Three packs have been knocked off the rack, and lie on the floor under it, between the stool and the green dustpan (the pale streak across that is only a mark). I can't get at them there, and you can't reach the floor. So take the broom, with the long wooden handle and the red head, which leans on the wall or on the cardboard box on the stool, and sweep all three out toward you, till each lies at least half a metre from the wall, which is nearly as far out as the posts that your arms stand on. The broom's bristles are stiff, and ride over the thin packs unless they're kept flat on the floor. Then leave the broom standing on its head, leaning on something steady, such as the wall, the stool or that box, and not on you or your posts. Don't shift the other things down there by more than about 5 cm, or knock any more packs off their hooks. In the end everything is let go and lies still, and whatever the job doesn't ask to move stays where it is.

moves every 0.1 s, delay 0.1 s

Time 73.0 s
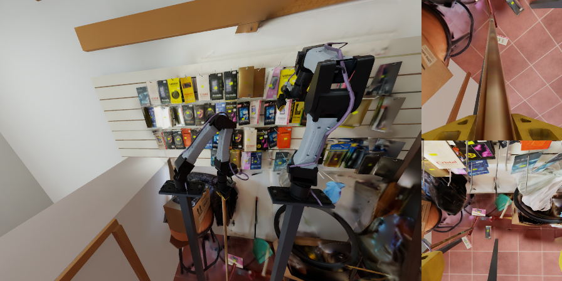C521 R602524412505587549599503484082 L508653394502600503565501424022

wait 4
L501499500
L503499500500501501490
L508499498500504501490
L511498497501506501490
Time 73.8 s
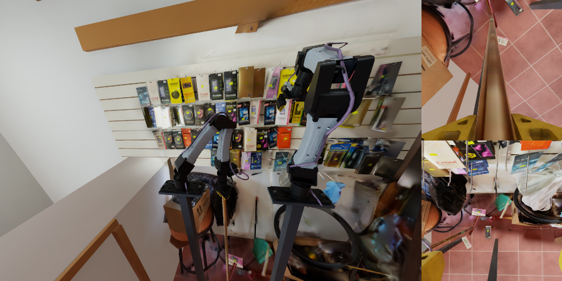C521 R602524412505587549599503484082 L509653394502600503565501424022

L515498494502509502490
L517497492502511502490
L519497491503514503490
L518497490503515504490
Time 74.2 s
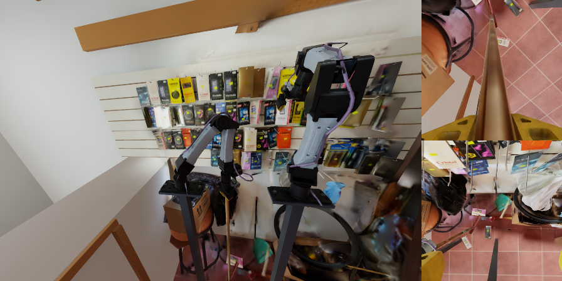C521 R602524412505587549599503484082 L514652392502600504558502418022

L518497488504516505490
L516497488504517505490
L513498486505517506490
L511498486505518506490
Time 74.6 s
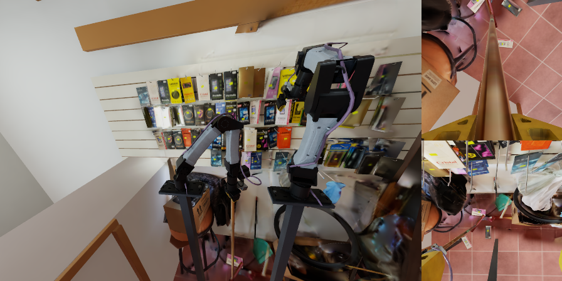C521 R602524412505587549599503484082 L523651388502600506544505410022

L508499486506518506490
L506500486507518506490
L504501487507517506490
L503502489508517506490
